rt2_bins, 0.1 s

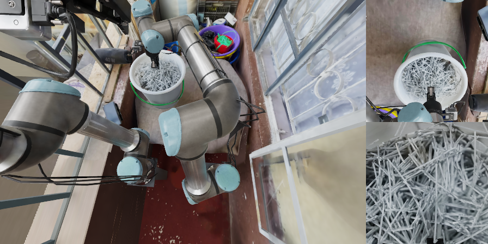R 559 160 277, 0 0 -100, 100 5 0, 3. L 258 142 714, 47 2 -88, -1 100 2, 88. Camera -21 -46 907, 38 5 -93, 7 -100 -3

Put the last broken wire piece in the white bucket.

0 128 128 128 128 128 128 254 128 128 128 128 128 128 0
